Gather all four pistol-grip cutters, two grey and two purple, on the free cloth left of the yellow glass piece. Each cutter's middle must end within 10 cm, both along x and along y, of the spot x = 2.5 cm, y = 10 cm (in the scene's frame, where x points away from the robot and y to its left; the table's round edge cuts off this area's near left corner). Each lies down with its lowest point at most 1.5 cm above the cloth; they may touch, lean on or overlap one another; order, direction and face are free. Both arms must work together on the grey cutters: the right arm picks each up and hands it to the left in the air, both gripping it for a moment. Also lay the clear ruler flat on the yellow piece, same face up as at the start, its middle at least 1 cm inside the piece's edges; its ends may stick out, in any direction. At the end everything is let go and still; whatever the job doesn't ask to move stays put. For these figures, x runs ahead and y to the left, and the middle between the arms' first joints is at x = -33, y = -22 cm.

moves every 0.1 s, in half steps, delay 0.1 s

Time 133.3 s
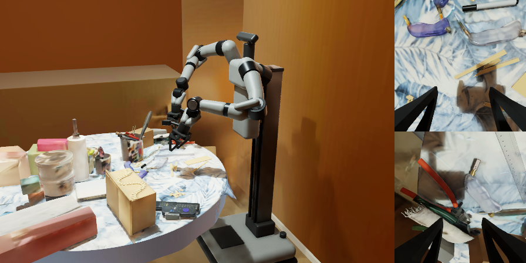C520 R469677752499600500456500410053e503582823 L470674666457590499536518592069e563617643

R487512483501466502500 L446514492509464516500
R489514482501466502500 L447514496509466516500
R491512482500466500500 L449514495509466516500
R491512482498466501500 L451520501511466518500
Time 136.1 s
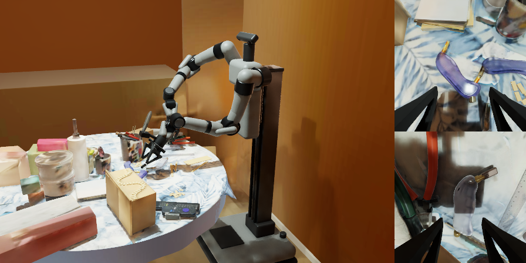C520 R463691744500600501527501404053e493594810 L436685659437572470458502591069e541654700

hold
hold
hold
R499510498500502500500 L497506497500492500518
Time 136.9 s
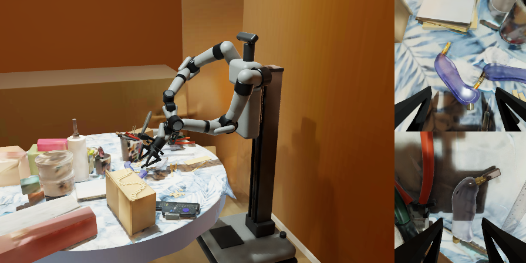C520 R463696743500600501526501404053e492597809 L433688657439570464448499586085e538652705

R505534495 L489540499499468498500
R501522498 L489524499500478500500
R498512499 L493512489496484499500
R498508499 L497512490495488497500e478478510
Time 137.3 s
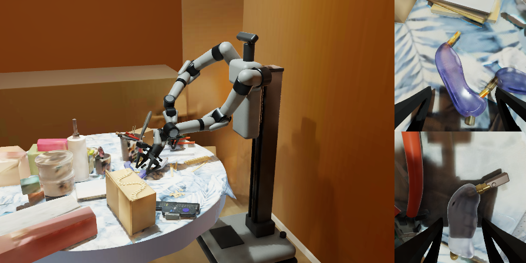C520 R463702743500600501526501403053e492601807 L431697655446570453433499574085e530646713

R498504499 L499514498497492497500e480480512
R498504499 L498510501
R496504499 L494506502498498501500
R498502499 L498504499
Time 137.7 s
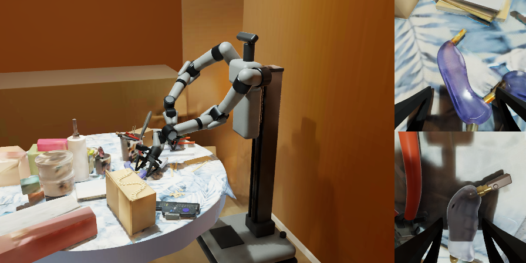C520 R463703743500600501526501403053e492602807 L431700655449570450430500572085e528643713

L501506498
L499506498
L501508498e490490503
L502506499e491490505
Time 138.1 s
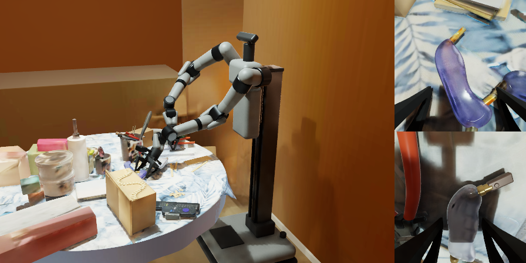C520 R463703743500600501525501403053e492602807 L431702654449570450430500571085e527643713

L497500503
L494498508
L495498504
L495498504
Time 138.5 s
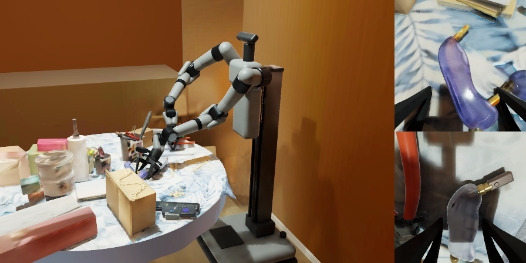C520 R463703743500600501525501403053e492602807 L432703654450570449429501571085e526642714

L495498504
L496496501
hold
hold
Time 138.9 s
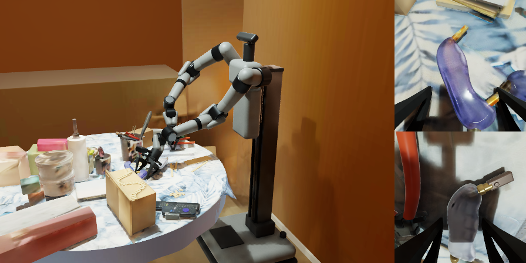C520 R463703743500600501525501403053e492602807 L432702654449570449430501571085e526642714

hold
hold
R500500500500502500460 L523500485500498500460
R500500500500502500460 L543500474500498500460
R500500500499500498460 L543506476501498498460
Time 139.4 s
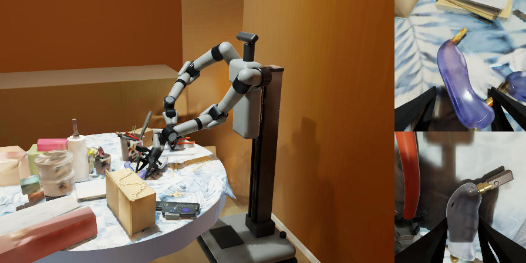C520 R463703743499600501525501403040e492602807 L432701653448569449430500571062e527642714

R502500499499500498461 L528518490503500495460
R502500499500500500461 L514516498501500496460
R500500500500500500461 L515516500501500496461
L513514501501500496461
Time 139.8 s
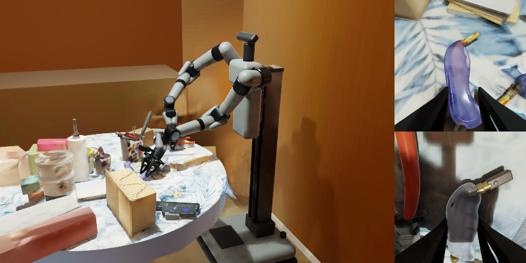C520 R463703743500600501525501403039e492602807 L435700651448569449430499571039e529645715

L514516498501498496461
L513514501
R500492500 L513504501
R500482500 L512494499
R500466500 L510472499
R496450501 L504454499
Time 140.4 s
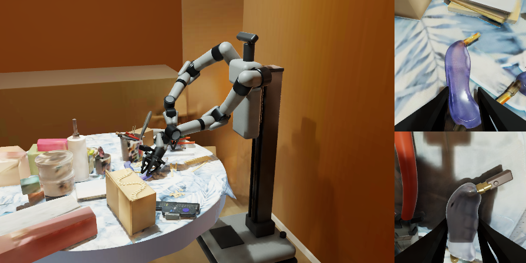C520 R464701742501600500525500403039e492601807 L436699651449570450430500571037e530645716

R493454504 L499452498501500502464
R497468505 L491454498499500504484
R502486506 L491470498
R500500500 L500500500500500500500
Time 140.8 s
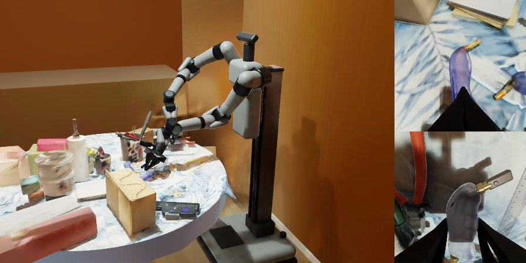C520 R463694742500600500524500403039e492597809 L438693651450571450430501571000e531646717

R500500500 L500500500
L496494499
L493488498
L493488498
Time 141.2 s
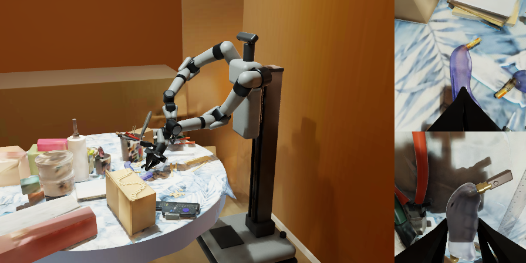C520 R463694742500600500524500403039e492597809 L438694651451571450430501571000e531646717

L493488498
L493488498
L493488498
L496492499
L496494499
L496494499501500502540
L498494499501500502540
L498496501500500500540
